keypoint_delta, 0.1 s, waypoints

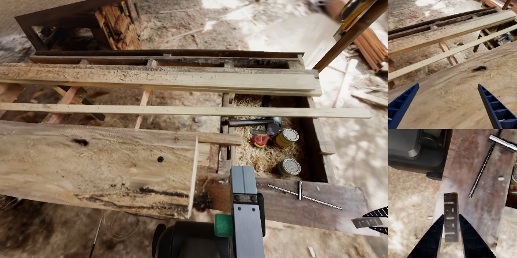R 500 555 -39, -35 94 -4, -12 -1 99, 25. L -502 273 142, 44 59 68, 85 -2 -53, 101. Camera 599, -5 88 47, 100 6 0

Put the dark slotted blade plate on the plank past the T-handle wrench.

R500515496497500523503500473
